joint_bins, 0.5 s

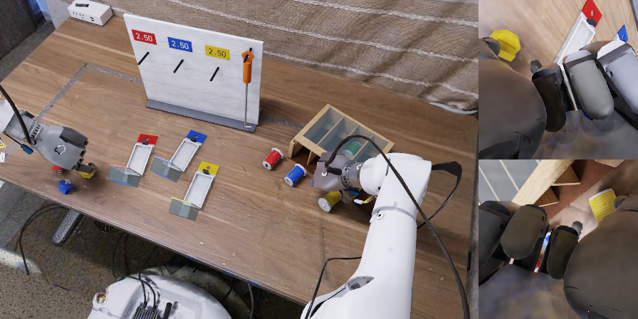R joints -9 -55 -43 -63 -128 53 -48, 595 -405 56, 25 -26 -93, -44 -89 14, 47, tips -17 -138 238, -15 -191 237, 4 -138 136, 28 -137 128, 37 -151 114. L joints -47 74 135 -110 88 -28 17, 449 244 71, 47 22 -85, 19 -97 -14, 42, tips -58 143 222, -55 192 223, -24 140 125, -1 144 121, 16 150 113. Camera 84 -330 901, 52 18 -84, 33 -94 0

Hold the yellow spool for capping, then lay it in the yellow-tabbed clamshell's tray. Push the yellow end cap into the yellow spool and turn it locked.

118 133 134 132 135 123 143 134 128 128 128 128 128 128 128 128 128 128 128 128 128 128 128 140 119 129 137 133 142 133 120 128 128 128 128 128 128 128 128 128 128 128 128 128 128 128
